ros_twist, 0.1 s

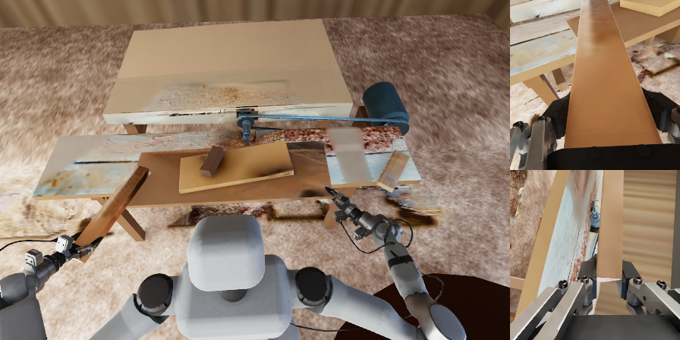R 434 -389 128, 83 53 -15, 6 17 98, 22. L 282 568 120, 77 -33 -55, -40 -92 -1, 70. Camera -177 -48 1177, 57 -3 -82, -5 -100 0

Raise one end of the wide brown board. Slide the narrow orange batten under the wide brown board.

right_twist: {linear: {x: 0.000, y: 0.005, z: 0.027}, angular: {x: -0.03, y: -0.05, z: 0.00}}
right_gripper: {position: 0.000}
left_twist: {linear: {x: -0.062, y: -0.014, z: -0.003}, angular: {x: -0.02, y: 0.06, z: -0.11}}
left_gripper: {position: 0.029}
